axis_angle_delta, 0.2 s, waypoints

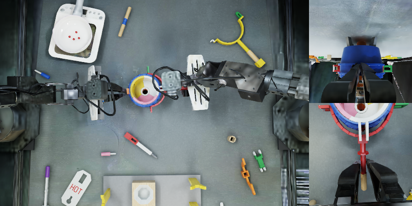R 98 -84 47, -3 36 -93, 100 8 -1, 11. L 82 92 63, 6 -86 -50, 100 8 -1, 0. Camera 0 7 849, 7 0 -100, 0 -100 0

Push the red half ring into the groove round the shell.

right position: 0.0 0.2 0.7; rotation: -0.93 -0.25 0.26 1.7; gripper: 0.0
left position: 0.0 0.0 0.0
